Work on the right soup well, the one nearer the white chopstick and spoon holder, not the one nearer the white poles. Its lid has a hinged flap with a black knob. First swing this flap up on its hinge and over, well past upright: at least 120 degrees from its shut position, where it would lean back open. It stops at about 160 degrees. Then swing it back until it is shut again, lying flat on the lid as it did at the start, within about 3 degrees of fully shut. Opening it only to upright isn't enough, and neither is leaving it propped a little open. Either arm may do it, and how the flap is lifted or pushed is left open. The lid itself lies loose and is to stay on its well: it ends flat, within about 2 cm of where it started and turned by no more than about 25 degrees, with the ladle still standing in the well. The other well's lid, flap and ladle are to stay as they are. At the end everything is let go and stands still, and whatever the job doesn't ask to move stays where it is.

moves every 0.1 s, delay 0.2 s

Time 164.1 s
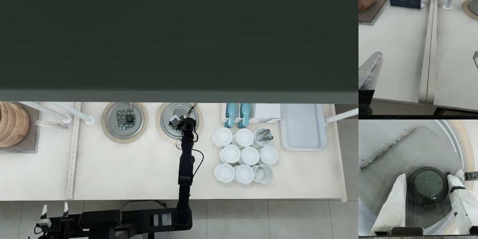C578 R502849324486572568566456561044 L335823201489516598599499511101

R484485504499498482500
R483487504499498482500
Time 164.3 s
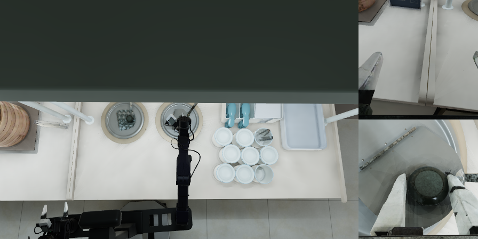C578 R500847324496575566559448562044 L335823201489516598599499511101

R482489505499498482500
R481490505499498482500
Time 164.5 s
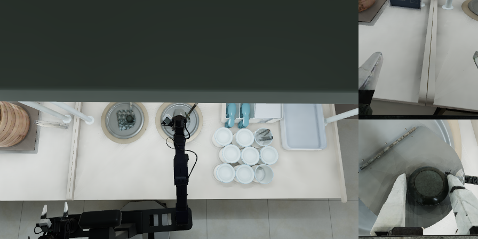C578 R499846324506576565551442563044 L335823201489516598599499511101

R481491505499498482500
R480493505499498482500
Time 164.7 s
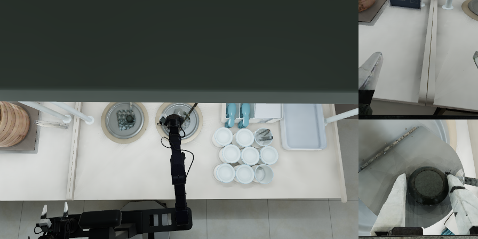C578 R497844324516576563543437565044 L335823201489516598599499511101

R480495505499498482500
R480497505498498482500
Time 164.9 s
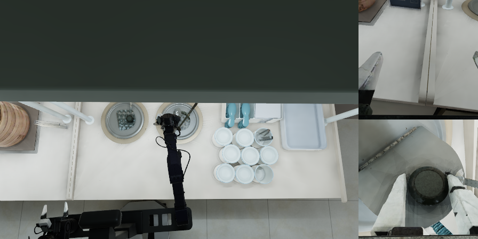C578 R494843324527574562534433566044 L335823201489516598599499511101

R479499505498498482500
R479501505498498482500
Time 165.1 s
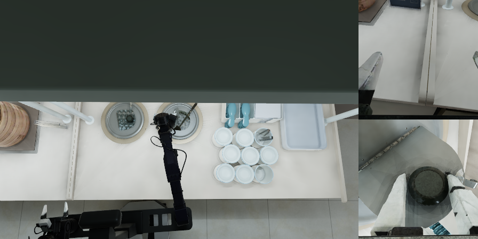C578 R492842325536571561524430567044 L335823201489516598599499511101

R477506505498494482500
R475510505498491483500
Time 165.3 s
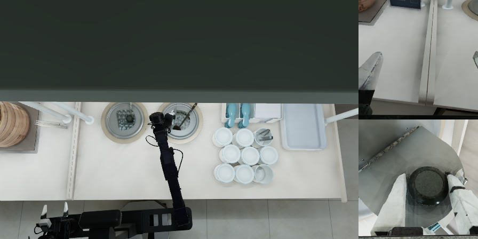C578 R490841325545566560514428568044 L335823201489516598599499511101

R476512504497491484500
R477511504496491484500
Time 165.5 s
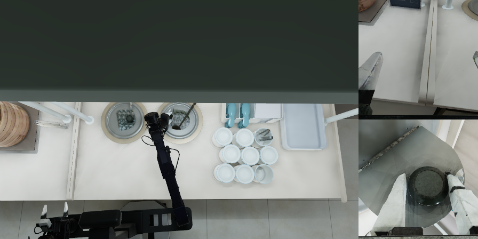C578 R486843326550561561501429570044 L335823201489516598599499511101

R477515504495489485500
R477519504494489488500
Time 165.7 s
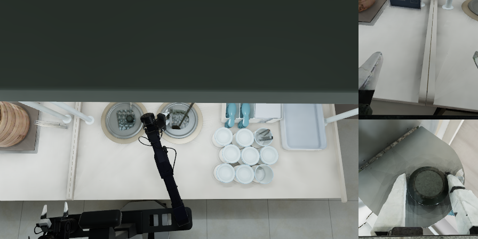C578 R483843326555556562488431572044 L335823201489516598599499511101

R484516502496493493500
R489516502495494493500
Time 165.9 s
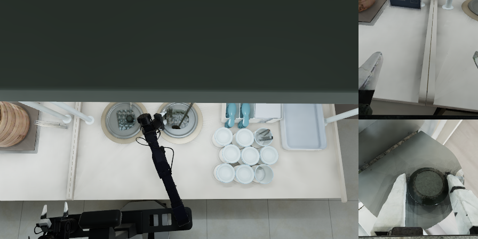C578 R479844327556552565477435572044 L335823201489516598599499511101

R491515502494494492500
R491517501494494493500
